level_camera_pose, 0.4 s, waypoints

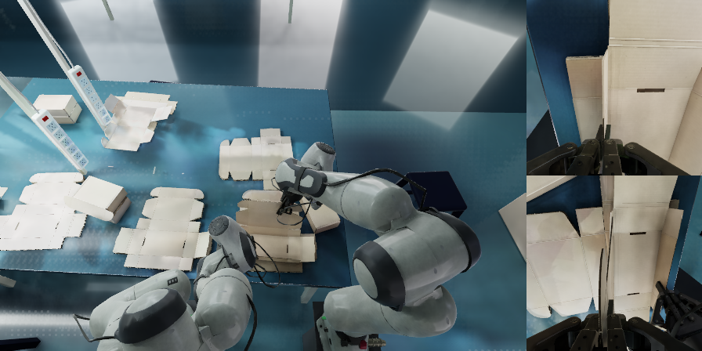R 77 995 509, -35 92 -17, -7 -21 -98, 3. L -19 1117 367, 30 95 5, 3 -6 100, 3. Camera 1170, 1 83 56, 100 -1 0
R519749377465592483493479402003 L495779342530595505503494600003

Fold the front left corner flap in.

R519747372465594494493491401000 L495779342530595505503494600000
